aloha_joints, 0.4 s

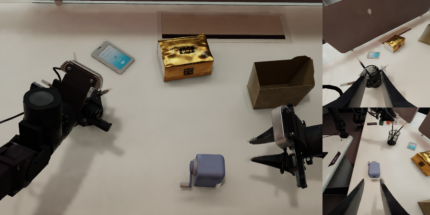R joints -7 111 89 -82 -59 -107, 346 -198 163, -3 86 -50, 100 2 -2, 33. L joints -20 86 54 11 -4 15, 451 159 192, 89 -25 -39, -36 -90 -24, 34. Camera 27 4 866, 50 0 -87, 5 -100 3
[-0.342, 1.495, 0.942, 0.199, -0.077, 0.267, 0.38, -0.126, 1.937, 1.560, -1.437, -1.032, -1.872, 0.38]

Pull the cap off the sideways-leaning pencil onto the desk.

[-0.239, 1.393, 0.844, 0.156, -0.064, -0.222, 0.39, -0.126, 1.937, 1.560, -1.437, -1.032, -1.872, 0.39]
